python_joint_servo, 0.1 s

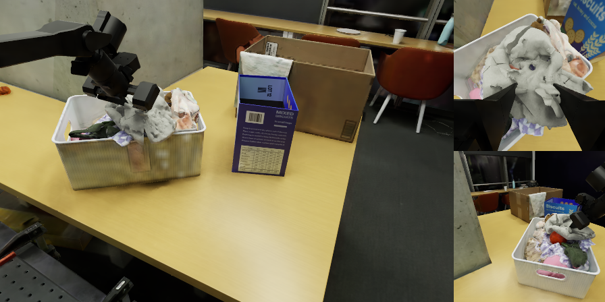R joints 1 131 127 -48 4 4, 589 -2 222, 61 -5 -79, -8 -100 0, 57. Camera -9 -422 551, 81 22 -55, 30 -95 6
arm.servo_j([0.016, 2.295, 2.218, -0.843, 0.065, 0.072])
arm.gripper.move(0.057)

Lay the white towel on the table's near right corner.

arm.servo_j([0.017, 2.297, 2.224, -0.848, 0.067, 0.072])
arm.gripper.move(0.016)
